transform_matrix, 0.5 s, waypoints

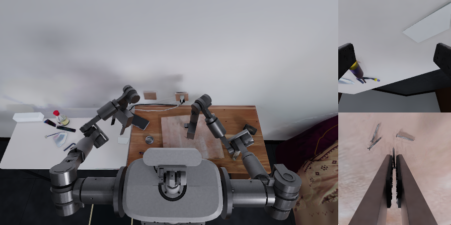R 435 -121 50, 0 -1 -100, 97 -23 0, 3. L 452 371 78, -36 35 -87, -71 -71 0, 93. Camera -123 -4 1251, 51 3 -86, 2 -100 -2
right matrix: 0.235 0.972 0.000 0.435 0.972 -0.235 -0.006 -0.121 -0.006 0.001 -1.000 0.050; gripper: 0.003
left matrix: 0.613 -0.705 -0.356 0.452 -0.611 -0.709 0.352 0.371 -0.501 0.002 -0.865 0.078; gripper: 0.093

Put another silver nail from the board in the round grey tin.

right matrix: 0.078 0.992 0.094 0.415 0.977 -0.095 0.189 0.062 0.196 0.077 -0.977 0.052; gripper: 0.000
left matrix: 0.611 -0.706 -0.358 0.453 -0.609 -0.708 0.356 0.375 -0.505 0.000 -0.863 0.077; gripper: 0.094
